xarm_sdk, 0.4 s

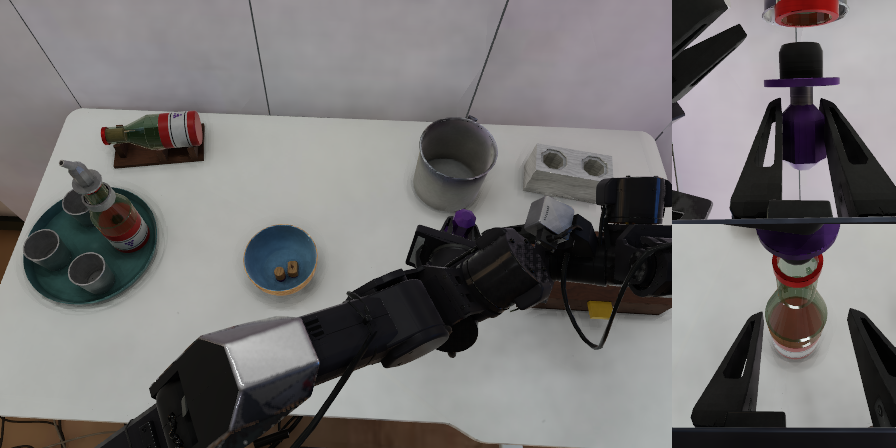R 346 -200 180, 29 82 -50, 94 -33 0, 53. L 355 -153 230, 83 -25 -50, 30 95 2, 26. Camera 52 -4 790, 48 2 -88, 4 -100 0
right.set_servo_cartesian([345.8, -199.8, 180.2, 179.6, -60.2, 71.2])
right.set_gripper_position(465)
left.set_servo_cartesian([355.4, -152.6, 230.2, 177.2, 60.0, 160.2])
left.set_gripper_position(225)

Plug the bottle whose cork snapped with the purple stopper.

right.set_servo_cartesian([345.9, -199.7, 180.4, 179.7, -60.1, 71.1])
right.set_gripper_position(470)
left.set_servo_cartesian([358.0, -150.1, 216.0, 176.5, 59.3, 160.2])
left.set_gripper_position(0)
